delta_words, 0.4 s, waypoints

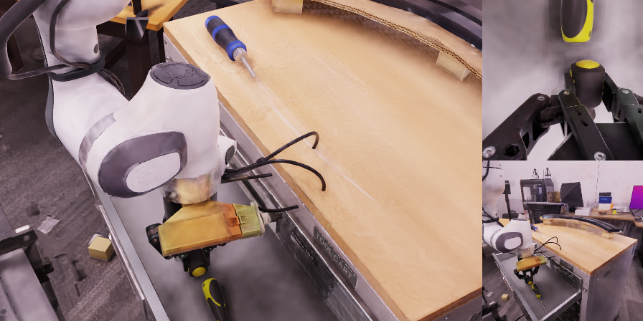R -71 722 548, 0 100 -2, -95 0 -31, 31. Camera 539, 0 68 73, 100 0 0

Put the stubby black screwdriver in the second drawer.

R right 6 down 9 away 6 tipaway 1 cw 1 open 22
